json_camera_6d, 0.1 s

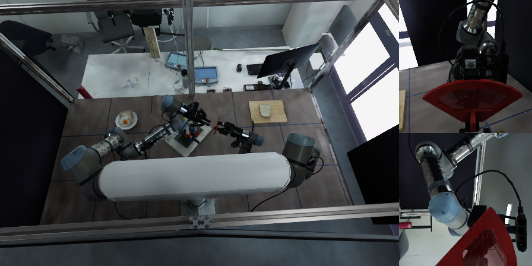R 110 -50 1311, -94 -34 -7, 19 -35 -92, 83. L 56 -66 1313, 84 42 35, -28 88 -39, 22. Camera 1651, 0 -42 -91
{"right": {"position": [0.110, -0.050, 1.311], "rotation": [-0.282, 0.875, -0.394, 0.194, -0.350, -0.916], "gripper": 0.083}, "left": {"position": [0.056, -0.066, 1.313], "rotation": [0.472, -0.225, -0.852, -0.279, 0.879, -0.387], "gripper": 0.022}}

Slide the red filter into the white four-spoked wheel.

{"right": {"position": [0.110, -0.050, 1.311], "rotation": [-0.282, 0.875, -0.394, 0.195, -0.349, -0.916], "gripper": 0.044}, "left": {"position": [0.066, -0.061, 1.317], "rotation": [0.472, -0.231, -0.851, -0.279, 0.876, -0.393], "gripper": 0.022}}
